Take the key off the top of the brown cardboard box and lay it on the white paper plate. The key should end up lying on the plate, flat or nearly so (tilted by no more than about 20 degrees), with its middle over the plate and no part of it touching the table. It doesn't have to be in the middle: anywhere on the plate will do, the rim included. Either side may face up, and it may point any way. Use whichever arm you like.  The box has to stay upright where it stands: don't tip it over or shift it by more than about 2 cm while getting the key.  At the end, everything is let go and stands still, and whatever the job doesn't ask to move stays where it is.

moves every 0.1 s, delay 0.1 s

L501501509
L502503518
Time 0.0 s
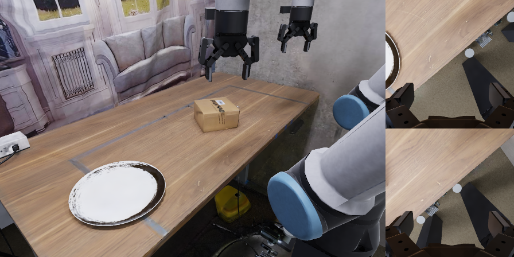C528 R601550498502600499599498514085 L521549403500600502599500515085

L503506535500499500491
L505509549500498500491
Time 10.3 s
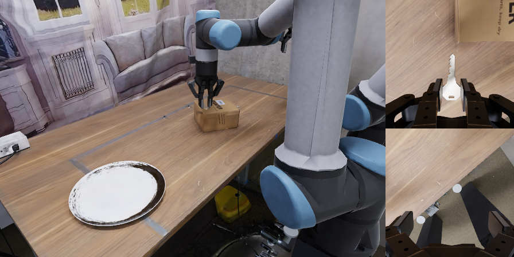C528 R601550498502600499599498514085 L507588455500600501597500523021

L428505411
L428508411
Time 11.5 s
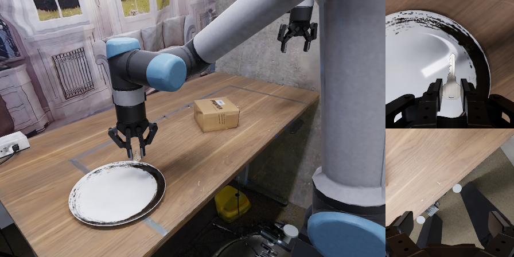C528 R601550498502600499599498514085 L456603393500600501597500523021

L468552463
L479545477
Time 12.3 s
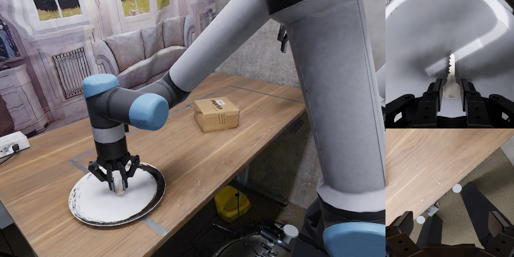C528 R601550498502600499599498514085 L447618384499600501597500523021

L500503500
hold
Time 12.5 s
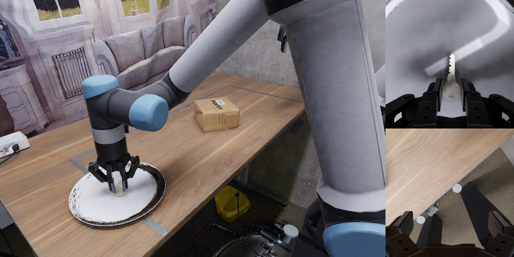C528 R601550498502600499599498514085 L447619384500600501597500523021

hold
hold
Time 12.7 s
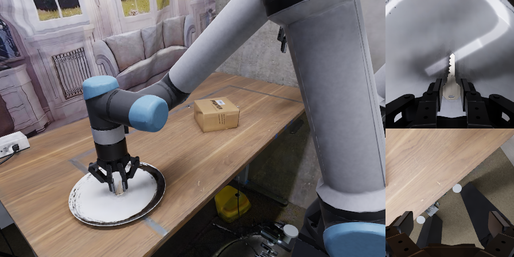C528 R601550498502600499599498514085 L447619384500600501597500523021

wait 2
L500501500499500499490
L500503500
L500503500499500499514
L500503501499500500509
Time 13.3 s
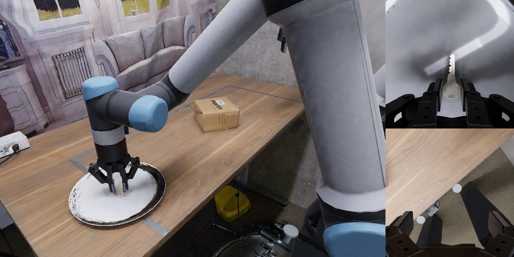C528 R601550498502600499599498514085 L448620384500600500597499523021

L499501501499500500526
L499500501499500500526
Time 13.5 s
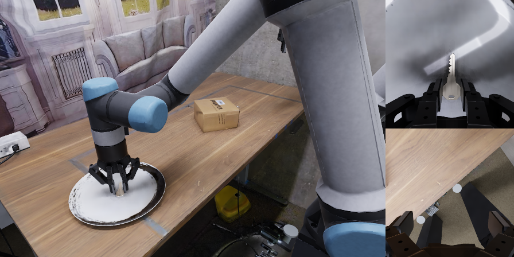C528 R601550498502600499599498514085 L448620384501600500597499523026

L499494501500500500538
L499487502500500500533
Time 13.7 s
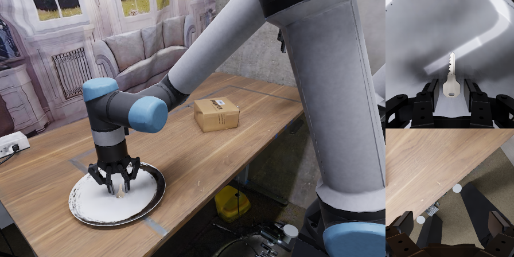C528 R601550498502600499599498514085 L448620383501600500597499523044

L499472502500500500537
L499458502500500501534
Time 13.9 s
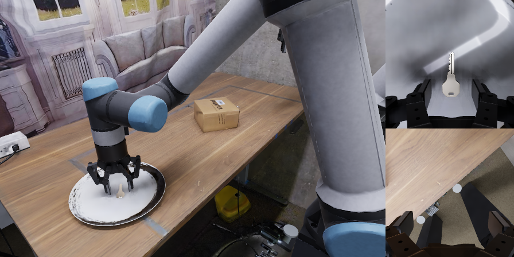C528 R601550498502600499599498514085 L448619383501600500597499523060

L498445502500500501525
L498437502500500501521
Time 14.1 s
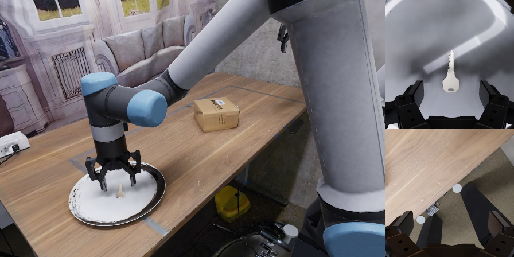C528 R601550498502600499599498514085 L448614383501600499597499523077

L498441502500500501508
L498447502
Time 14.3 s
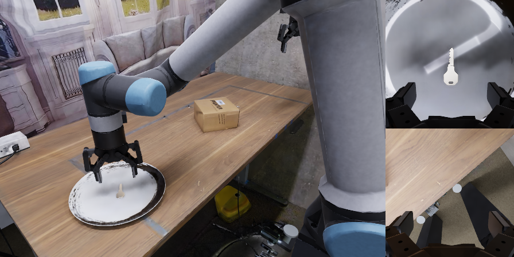C528 R601550498502600499599498514085 L448607384501600499597499523085

L499461502
L499474502
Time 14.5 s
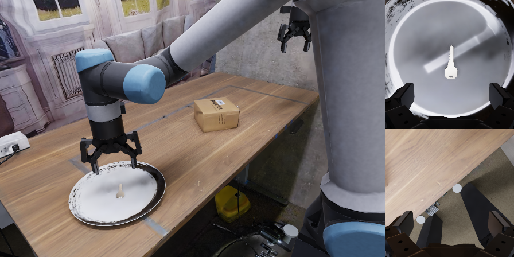C528 R601550498502600499599498514085 L448602384501600499597499523085

L499483502
L499490502
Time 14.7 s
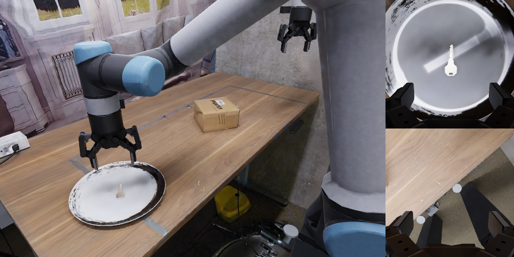C528 R601550498502600499599498514085 L448600384501600499597499523085

L499493502
L498494502
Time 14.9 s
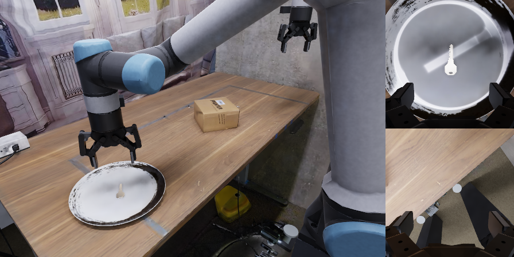C528 R601550498502600499599498514085 L448599384501600499597499523085

L498494502
L498495502
L498495502
L499495502
L499495502
L499495502
L499495502
L499495502
L499496502
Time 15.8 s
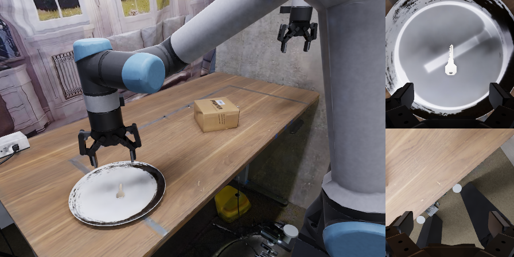C528 R601550498502600499599498514085 L448599384501600499597499523085

L499497501
L499498501
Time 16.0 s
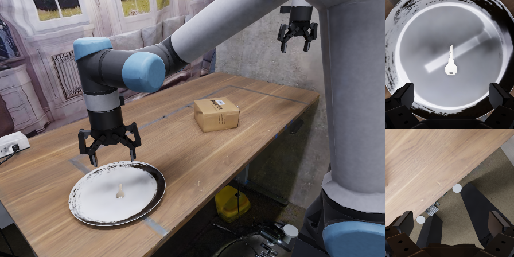C528 R601550498502600499599498514085 L448598384501600499597500523085

hold
hold
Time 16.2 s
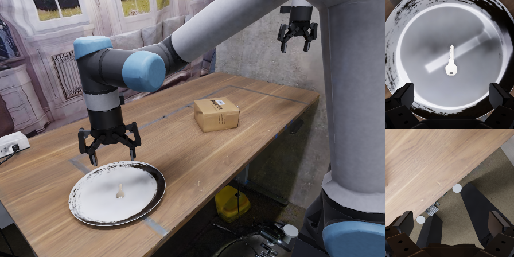C528 R601550498502600499599498514085 L448598384500600499597500523085

hold
hold
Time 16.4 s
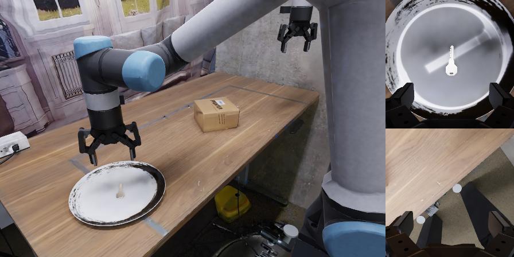C528 R601550498502600499599498514085 L448598384500600499597500523085

hold
hold
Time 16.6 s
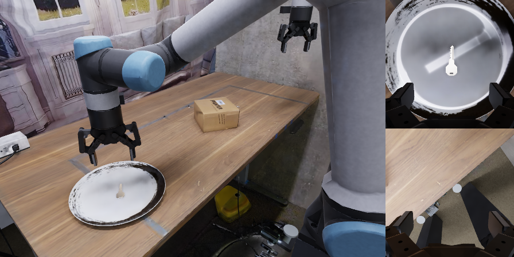C528 R601550498502600499599498514085 L447598384500600499597500523085

hold
hold
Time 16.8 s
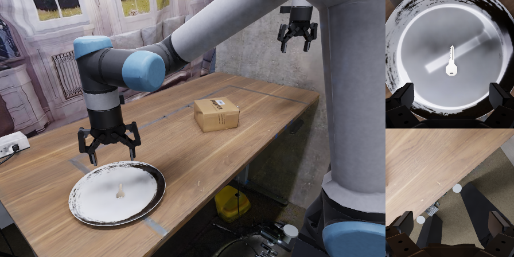C528 R601550498502600499599498514085 L447598384500600500597500523085

hold
hold
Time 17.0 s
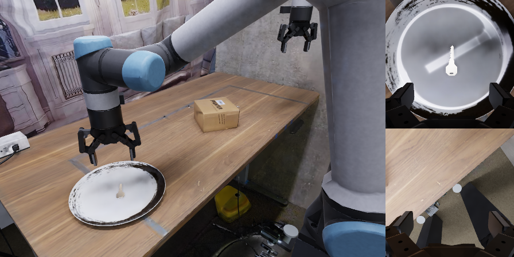C528 R601550498502600499599498514085 L447598384500600500597500523085

hold
hold
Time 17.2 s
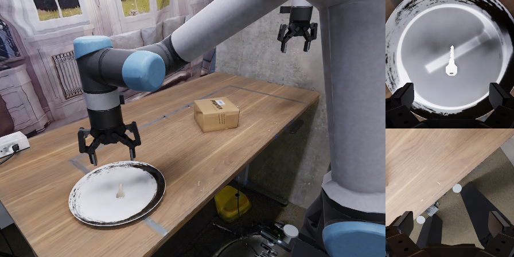C528 R601550498502600499599498514085 L447598384500600500597500523085

done
